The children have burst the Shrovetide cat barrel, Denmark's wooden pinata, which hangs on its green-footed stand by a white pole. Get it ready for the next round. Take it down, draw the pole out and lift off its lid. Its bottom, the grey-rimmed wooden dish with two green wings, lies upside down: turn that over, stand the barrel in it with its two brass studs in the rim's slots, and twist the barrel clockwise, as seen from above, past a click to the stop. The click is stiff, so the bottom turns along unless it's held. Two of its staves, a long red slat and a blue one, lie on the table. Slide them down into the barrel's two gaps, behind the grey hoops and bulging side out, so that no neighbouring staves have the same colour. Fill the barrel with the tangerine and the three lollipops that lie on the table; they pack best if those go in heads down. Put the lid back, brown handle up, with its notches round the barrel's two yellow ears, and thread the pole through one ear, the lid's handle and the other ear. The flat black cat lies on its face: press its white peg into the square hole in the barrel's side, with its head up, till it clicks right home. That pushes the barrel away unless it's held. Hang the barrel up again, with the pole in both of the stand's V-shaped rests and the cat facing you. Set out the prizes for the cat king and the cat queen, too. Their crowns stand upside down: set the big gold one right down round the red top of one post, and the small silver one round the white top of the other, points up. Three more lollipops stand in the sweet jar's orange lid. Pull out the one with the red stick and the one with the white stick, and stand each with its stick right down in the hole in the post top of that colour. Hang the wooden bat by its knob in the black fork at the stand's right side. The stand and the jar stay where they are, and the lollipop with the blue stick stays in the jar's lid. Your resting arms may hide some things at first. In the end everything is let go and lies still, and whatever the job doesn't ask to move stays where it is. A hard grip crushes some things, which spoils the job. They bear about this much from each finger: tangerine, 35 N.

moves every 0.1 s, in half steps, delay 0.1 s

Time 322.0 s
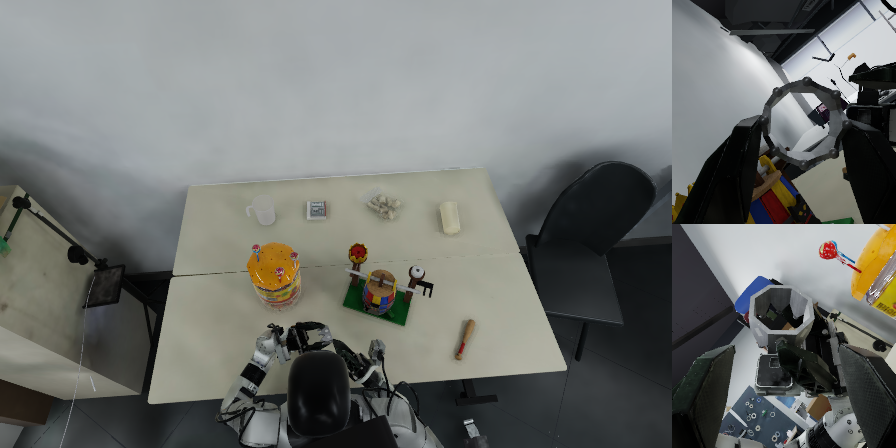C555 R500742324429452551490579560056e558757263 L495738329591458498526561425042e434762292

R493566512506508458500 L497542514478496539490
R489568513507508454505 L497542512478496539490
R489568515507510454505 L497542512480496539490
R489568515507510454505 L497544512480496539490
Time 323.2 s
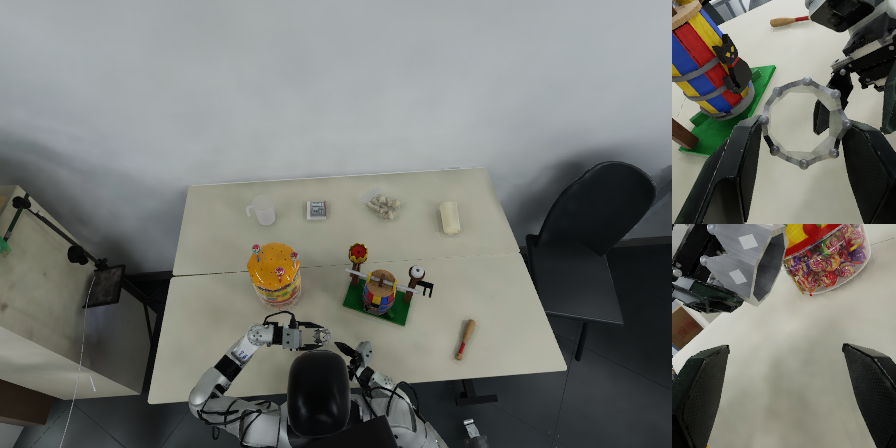C555 R495772330421508561556550566062e559758266 L492762335594534506494535407042e422745294

R496520502507508454500 L489548513477494543490
R496516502507508454500 L487548513479494543490
R496514500507506454500 L487550513479494543490
R498516500507508456500 L489550513477494543490
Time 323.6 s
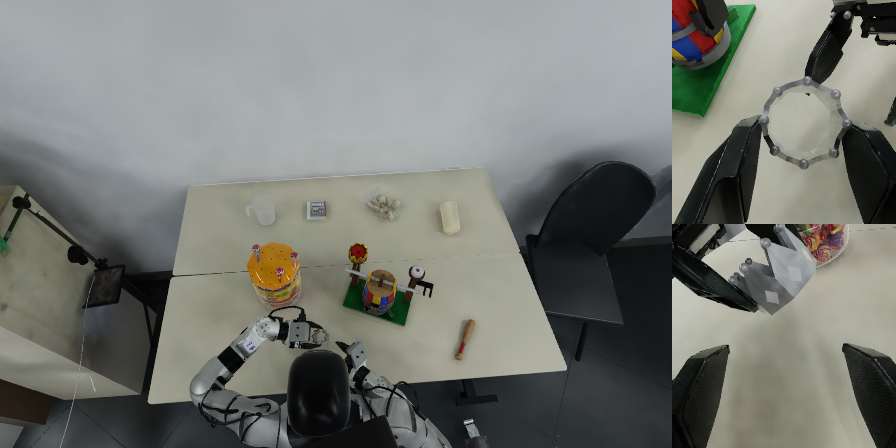C555 R494775331429526565570529565062e560758268 L490770337582558503489520403042e423742300

R498516500507508456500 L491548514477494543490
R500516498507508454500 L487550515477492543490
R500516498507508454500 L485548515479492543490
R500514496504504470500 L489532511486494527490
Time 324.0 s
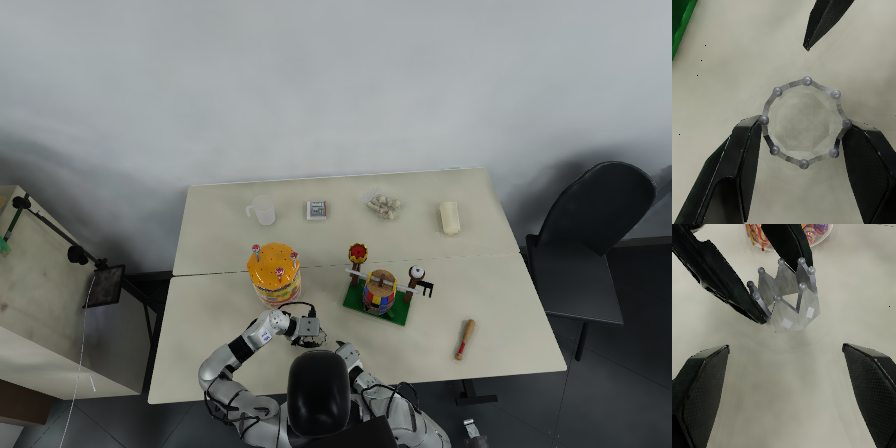C555 R494776331441540570578506563062e559760273 L489779339565576495487505401042e427740307

R502510494501502484500 L493526510493496518490
R502508496 L497524510495498510490
L501522510498498508490
Re507496510 L499516512500498508490
